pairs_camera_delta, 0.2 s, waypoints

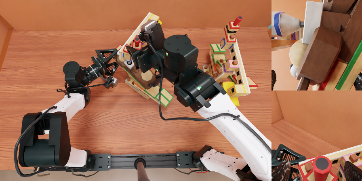R 5 -150 501, -60 -61 53, 78 -59 21, 60. L -85 -136 660, 80 -56 21, 0 35 94, 95. Camera 796, 0 -34 -94

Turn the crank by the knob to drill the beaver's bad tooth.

R: position x=-1 y=-11 z=+2 rotation rx=+0.3 ry=+0.2 rz=+0.2 grip=-11 | L: position x=+0 y=+0 z=+0 rotation rx=+0.8 ry=-0.2 rz=+0.2 grip=+1
